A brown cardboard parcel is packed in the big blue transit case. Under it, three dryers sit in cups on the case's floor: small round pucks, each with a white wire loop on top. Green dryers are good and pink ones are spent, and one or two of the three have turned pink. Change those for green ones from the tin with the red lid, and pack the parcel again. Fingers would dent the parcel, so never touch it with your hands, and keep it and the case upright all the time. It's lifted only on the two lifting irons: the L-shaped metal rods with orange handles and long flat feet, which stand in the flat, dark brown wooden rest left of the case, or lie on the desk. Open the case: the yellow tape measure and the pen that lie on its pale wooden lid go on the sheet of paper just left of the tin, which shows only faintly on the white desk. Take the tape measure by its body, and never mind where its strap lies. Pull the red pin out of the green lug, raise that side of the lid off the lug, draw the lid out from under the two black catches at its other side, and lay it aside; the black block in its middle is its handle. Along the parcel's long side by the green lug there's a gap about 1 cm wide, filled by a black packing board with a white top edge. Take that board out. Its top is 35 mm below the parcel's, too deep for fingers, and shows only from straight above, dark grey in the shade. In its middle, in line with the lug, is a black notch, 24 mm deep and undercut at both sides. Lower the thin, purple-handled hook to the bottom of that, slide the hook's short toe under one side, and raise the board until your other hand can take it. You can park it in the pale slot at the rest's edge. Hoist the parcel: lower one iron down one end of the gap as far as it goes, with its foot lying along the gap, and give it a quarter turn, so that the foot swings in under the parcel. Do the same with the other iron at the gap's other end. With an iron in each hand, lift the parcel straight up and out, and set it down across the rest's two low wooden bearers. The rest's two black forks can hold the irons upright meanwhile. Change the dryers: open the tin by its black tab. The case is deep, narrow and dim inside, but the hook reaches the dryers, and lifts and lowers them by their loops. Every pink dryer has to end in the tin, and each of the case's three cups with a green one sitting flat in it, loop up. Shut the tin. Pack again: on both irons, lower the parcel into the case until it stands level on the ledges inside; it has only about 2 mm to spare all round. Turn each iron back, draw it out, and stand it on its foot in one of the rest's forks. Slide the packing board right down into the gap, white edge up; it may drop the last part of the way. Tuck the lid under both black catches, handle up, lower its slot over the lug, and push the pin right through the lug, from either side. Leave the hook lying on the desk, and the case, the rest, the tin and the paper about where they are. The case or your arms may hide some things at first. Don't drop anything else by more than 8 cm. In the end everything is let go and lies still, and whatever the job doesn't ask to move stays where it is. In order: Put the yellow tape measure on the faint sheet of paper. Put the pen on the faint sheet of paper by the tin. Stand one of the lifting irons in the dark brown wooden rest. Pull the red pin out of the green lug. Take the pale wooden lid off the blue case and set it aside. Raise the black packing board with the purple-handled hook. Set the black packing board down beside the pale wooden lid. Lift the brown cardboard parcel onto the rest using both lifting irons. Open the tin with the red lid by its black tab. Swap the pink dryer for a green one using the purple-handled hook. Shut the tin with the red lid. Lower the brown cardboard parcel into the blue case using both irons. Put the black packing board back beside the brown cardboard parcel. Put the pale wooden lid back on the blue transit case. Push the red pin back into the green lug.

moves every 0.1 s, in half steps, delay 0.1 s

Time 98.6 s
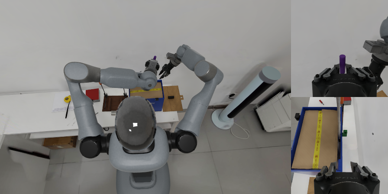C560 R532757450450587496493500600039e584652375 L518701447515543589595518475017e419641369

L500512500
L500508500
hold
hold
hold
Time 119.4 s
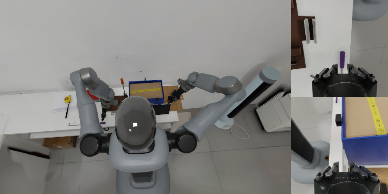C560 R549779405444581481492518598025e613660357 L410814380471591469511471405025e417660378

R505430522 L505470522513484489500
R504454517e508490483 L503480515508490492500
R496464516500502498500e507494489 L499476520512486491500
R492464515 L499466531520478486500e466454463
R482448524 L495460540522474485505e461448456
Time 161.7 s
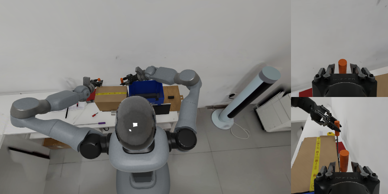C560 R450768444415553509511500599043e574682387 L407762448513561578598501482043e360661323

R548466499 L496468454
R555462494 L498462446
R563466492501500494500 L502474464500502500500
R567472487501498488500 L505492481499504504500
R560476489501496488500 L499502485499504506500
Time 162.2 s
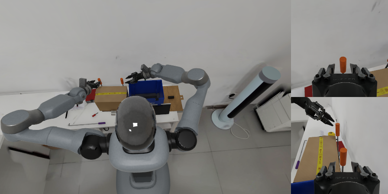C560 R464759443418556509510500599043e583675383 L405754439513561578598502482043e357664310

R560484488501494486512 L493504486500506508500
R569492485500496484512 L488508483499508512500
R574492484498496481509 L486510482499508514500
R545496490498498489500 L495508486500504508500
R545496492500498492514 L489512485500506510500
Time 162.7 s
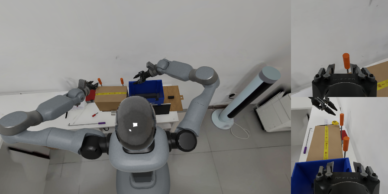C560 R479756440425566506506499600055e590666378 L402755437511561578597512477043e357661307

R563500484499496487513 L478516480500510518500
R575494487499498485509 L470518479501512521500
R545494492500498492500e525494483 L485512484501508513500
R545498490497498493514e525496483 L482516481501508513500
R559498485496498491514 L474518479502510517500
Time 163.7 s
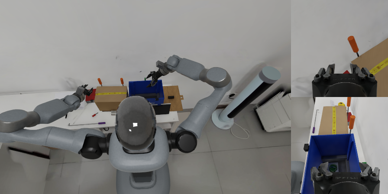C560 R507755433439579500499500600091e599657369 L389761429507558581583541464043e360653307

R545500492500496490500 L471524477502506511500
R545500492500498490508 L469528474504504511496
R563502486499498485508 L462536468511510515500
R575500487499498485506e527492473 L453556454508510516500
R545500492500498492500e521500482 L468538470504504509500
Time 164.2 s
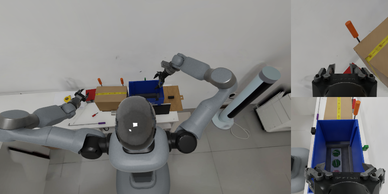C560 R523755430450586497495500600101e603653364 L379769422506552585573556461040e360654308

R543500492502500492500 L482528479501502506500
R557500485500498490500 L487526485504502507500
R574498483501498488500 L485536478504502509500
R545500490502498492500 L492526484
R533500491501500496500 L493528486502500509500
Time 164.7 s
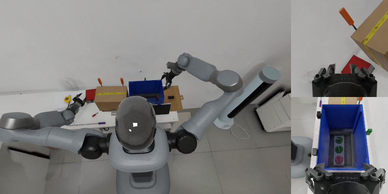C560 R536755427457590498493500600101e607652358 L376775419505550587569562461040e357660307

R542502489499500494500 L491538486503500513500
R532500493 L494562482501500521500
R509500498 L496570489503500531500
L500552492502498519500
L504546499502500519495
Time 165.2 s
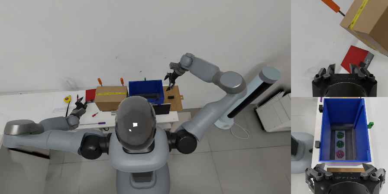C560 R541755426459591497493500600101e609651356 L374788415496548588556574463040e354677303

L505552505500506533495
L510568500496506534500
L508556508497506530500
L506532510498502518500
L505528505496504516500e513556480
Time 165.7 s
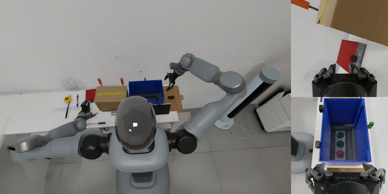C560 R541755426459591497493500600101e609651356 L376800417488546588531586459036e354702292

L509532506496506518500
L507534504496504516500
L507524504497504514500
L506522501495504511500
L508520502496504507500
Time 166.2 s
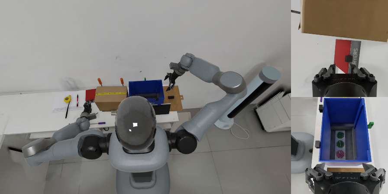C560 R541755426459591497493500600101e609651356 L377806419486546587516588456036e357712290

L506516501499502506500
L506516499499502506500
L506516499496502507500
L506516499496502507500
L508512502
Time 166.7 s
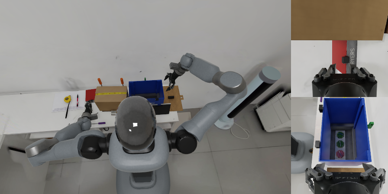C560 R541755426459591497493500600101e609651356 L378809420484546587509589454036e358715291

L505510497
L503506497
L505504497
L505504497
L505504497
L505504497
L505504497
L504504499
L504502499
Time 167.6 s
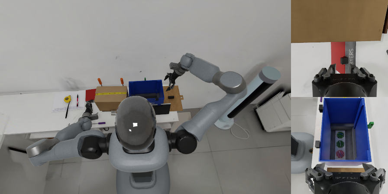C560 R541755426459591497493500600101e609651356 L378810420484547587509588454036e358717291

hold
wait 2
L499506512
L496512524500500502500
L493516531
L490520533
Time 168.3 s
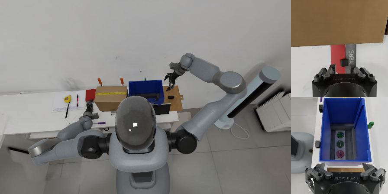C560 R541755426459591497493500600101e609651356 L379812424484547587508588454036e359720292

L490514524
L490510514
L496492507494500499500
L499478506490500498500
L497458512490502500500
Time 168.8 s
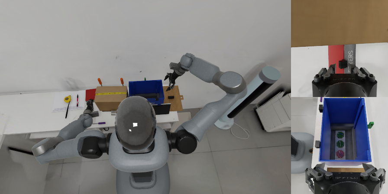C560 R541755426459591497493500600101e609651356 L377813427484551584509586450036e360721294

L499454512488502499500
L499438522482500496500e485462513
L497426532477500494500e488464518
L495418546478500497500
L492420550478500497500
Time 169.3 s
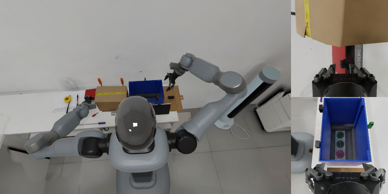C560 R541755426459591497493500600101e609651356 L377800432487568572511573433036e357714300

L490432553479500495500
L487440556478500497500
L486452560476498496500
L484456566475498494500
L482466568477498494500
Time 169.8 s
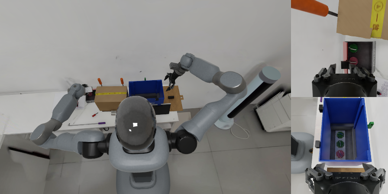C560 R541755426459591497493500600101e609651356 L376787445490584554513555417036e361718316

L479476561480498497500
L483486545484498496500
L485494536486498497500
L487498530488498499500
L490498526490498498500
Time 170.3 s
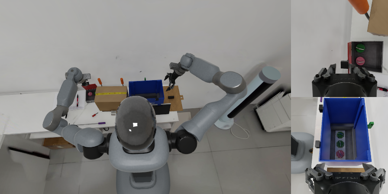C560 R541755426459591497493500600101e609651356 L373783456492591541514542410036e369720335

L491500520492498498500
L490500514
L493500511496498499500
L496500509494500499500e505482522
L497500512e505478522
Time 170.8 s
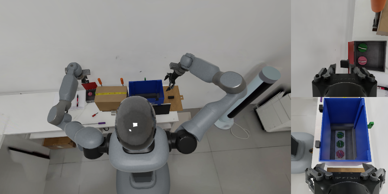C560 R541755426459591497493500600101e609651356 L373783460494593536516537408036e373719343

L493500513496500501500
L495500511
L497500512496500499500
L497500505
L495500503
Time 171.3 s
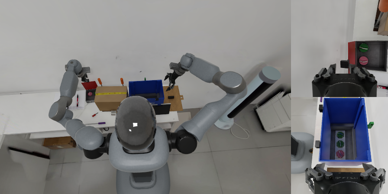C560 R541755426459591497493500600101e609651356 L372782463494594533515534407036e374716347

hold
hold
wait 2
L501484494
L503468488
L501456488
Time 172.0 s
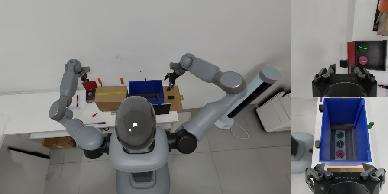C560 R541755426459591497493500600101e609651356 L372780461494594533515533407036e374715347

L503454488
L502472492e485478492
L500488498e491484496
L496500499
hold
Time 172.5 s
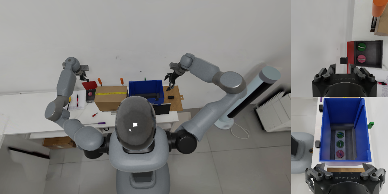C560 R541755426459591497493500600101e609651356 L372774460494594533515534407036e370712344

hold
L495500478505498495500
L491500459509496488500
L484498439512496484500
L489494434516496483500
L488496427516496483500
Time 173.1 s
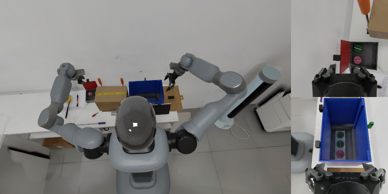C560 R541755426459591497493500600101e609651356 L370775449503591541523539411036e363711330

L496496456509500490500
L496496456506500493500
L499492442511498488500
L483494424511496488500
L495496454506498493500
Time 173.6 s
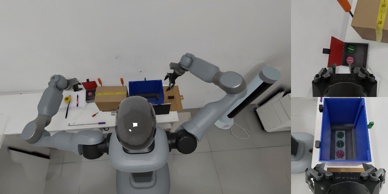C560 R541755426459591497493500600101e609651356 L367774434512586550530545416036e355700308

L497496452503498497500
L502490441506496493500
L491492424503496495500
L502500449
L502496449495500503500
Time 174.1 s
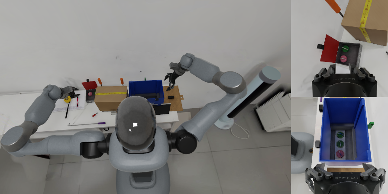C560 R541755426459591497493500600101e609651356 L366772421514583553535546418036e353679294

L508486438495496503500
L505480427493496504500
L510490451495498503500
L512484458489498510500
L518478443480496514500
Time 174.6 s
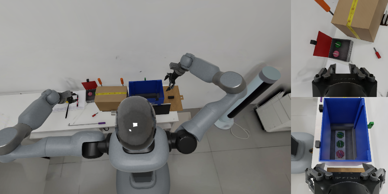C560 R541755426459591497493500600101e609651356 L366769406508587548536542417036e356664289

L520470449485498513500e518446492
L525472448480498514500e516450504
L525474438471496518500
L523480464481500510500
L525486465480498506495
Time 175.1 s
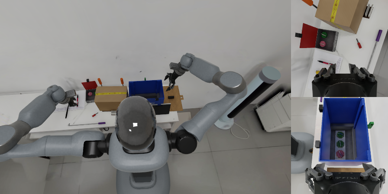C560 R541755426459591497493500600101e609651356 L371762393496595531534530411036e359654289

L525488444470492507495e513460540
L528490459474496504500e517452541
L519498472481498502500
L521512470482498500500
L528518470482498500500
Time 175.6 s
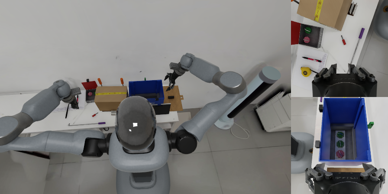C560 R541755426459591497493500600101e609651356 L377762383492599509538511408032e362648298

L536536471484500500500e519468560
L543550475485504503500e524464573
L539556474484506507500
L528536484489504502500
L527536492493506503500e524480557
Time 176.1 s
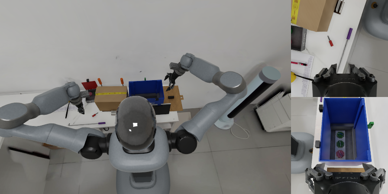C560 R541755426459591497493500600101e609651356 L385773376490599496536500407032e365645313

L532550495494508507500e533478580
L536562488494512509500
L527540490495508505500
L527540492497508505500e533492567
L531552501498510510500e547494589
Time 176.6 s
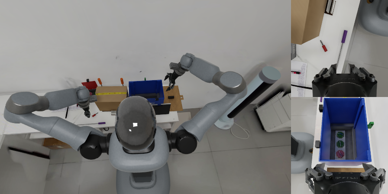C560 R541755426459591497493500600101e609651356 L392785376484599494531499405032e370645329

L535564490495514511500
L524540493497508505500
L524540495497508505500
L528554503500512508500e565514591
L535564498498514510500e579524603
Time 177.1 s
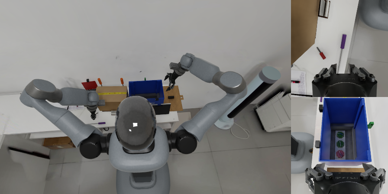C560 R541755426459591497493500600101e609651356 L399799375476597494522499402032e381647348

L523540497496508507500
L520538501499508506500
L521546505500510508500e561528564
L525546498498510508500e575526567
L518536504501508506500
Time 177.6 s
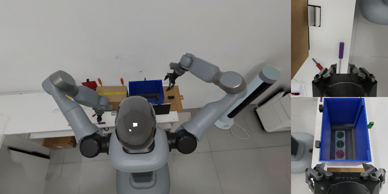C560 R541755426459591497493500600101e609651356 L404810375469595495514499401032e396653365

L514530501499506504500
L512516501e555502529
L510512502501504502500e567494530
L503512505501504504500
L505516497499502504500
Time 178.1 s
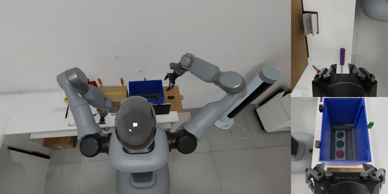C560 R541755426459591497493500600101e609651356 L407815375466594496510500401032e409656373

L508512502e555504521
L510510502500504502500e569498522
L501508504
L502512499
L504512499500502502500e536506513
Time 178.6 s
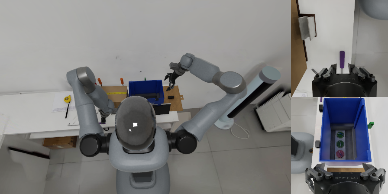C560 R541755426459591497493500600101e609651356 L408818375464593497509500400032e418657377

L506506501e537502511
hold
hold
hold
hold
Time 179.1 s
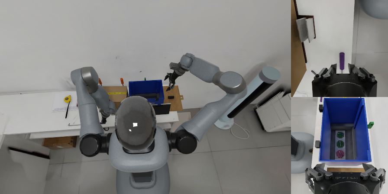C560 R541755426459591497493500600101e609651356 L409819375464593497508500400032e421659379

L496512499
L492522498
L492516498
L494514501498500500500
L494516501e509514506
L492518498e509514506
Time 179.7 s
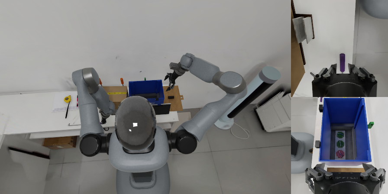C560 R541755426459591497493500600101e609651356 L407823375464593496508499400032e422662380

L494514499
L496512499
L496510499
L496510499
L494510501
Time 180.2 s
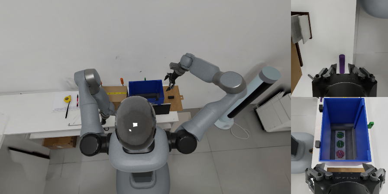C560 R541755426459591497493500600101e609651356 L406826375464593496508499400032e422665381

L496508501
L498504500500500500468
L500502500500500500468
L500502500500500500479
L500502500500500500485
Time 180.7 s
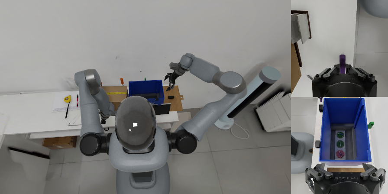C560 R541755426459591497493500600101e609651356 L406827375464593496507499400016e422664380

L500500500500500500485
L500500498500500500485
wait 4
L500478498
L500456500
L515422506503498495490
L530400505504494491490
L546396507505494489490
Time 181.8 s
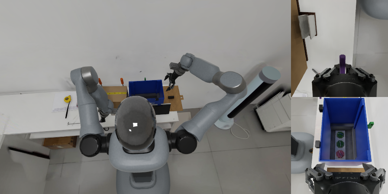C560 R541755426459591497493500600101e609651356 L408813376467594498509501400016e421652375

L557402509505494489490
L567404512505494487490
L568406516505494487490
L570408517505494487490
L570408518507494487490
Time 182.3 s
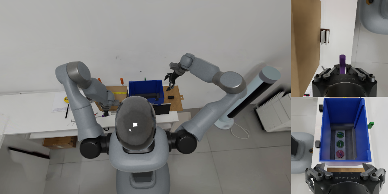C560 R541755426459591497493500600101e609651356 L425788380477597500516504401016e420629360

L570410518508494485490
L572410519506494485490e509438428
L571410521506494483490e509444428
L570410525506496483490
L569408522507496481490
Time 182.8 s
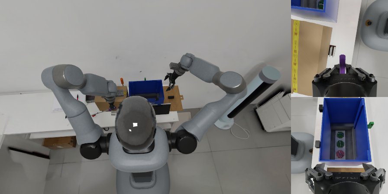C560 R541755426459591497493500600101e609651356 L443765384492600504522506403016e419614342

L570406527507494479490
L567406528507494477490
L565404530508496475490e489476434
L563402529507496471490e487480433
L559400530509494471490
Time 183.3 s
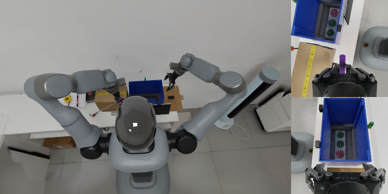C560 R541755426459591497493500600101e609651356 L460741390513599509528505404016e414608325

L554400533509494469490
L556400534512498468490
L554400540516498467490e472500452
L554400541518498467490e480500456
L549402546521496472490
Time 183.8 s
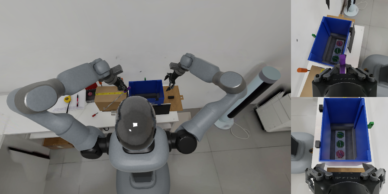C560 R541755426459591497493500600101e609651356 L475716399541589521533507406016e406608313

L550404549523496473490
L560408551525496473490
L564414552525494473490
L576422545523494471490
L583430538519492470490
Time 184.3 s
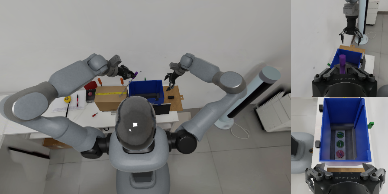C560 R541755426459591497493500600101e609651356 L491693413560569541542517411016e402609310

L581458523510494474490
L573476511506496477490
L570482508504496476490
L545490502501498486490
L544498498499500487490
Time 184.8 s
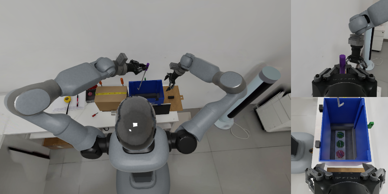C560 R541755426459591497493500600101e609651356 L508685417570553548550513414016e402610316

L553494500498498483490
L552498498497498485490
L544498498499498487490e501508529
L535498498498500489490e500508525
L528498496498500491490
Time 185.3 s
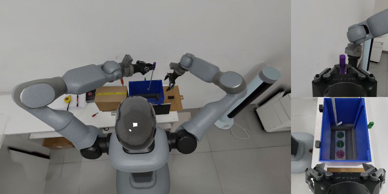C560 R541755426459591497493500600101e609651356 L519684418575544549553504415016e403611322

L523498499499500494490
L519500496499500494490
L515500497
L515500495499500496490
L515498497
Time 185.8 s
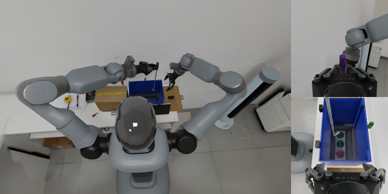C560 R541755426459591497493500600101e609651356 L523684418577540550554501416016e404612325

L513500497500500498490
L515498497501500496490
L511500496
L505502497
hold
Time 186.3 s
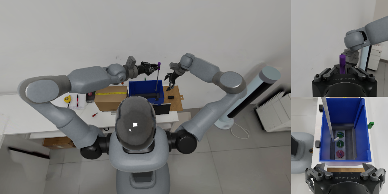C560 R541755426459591497493500600101e609651356 L525684418578539550554500416016e405612328

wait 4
L500516498
L500534500
L498552500
L496558501
L496560499
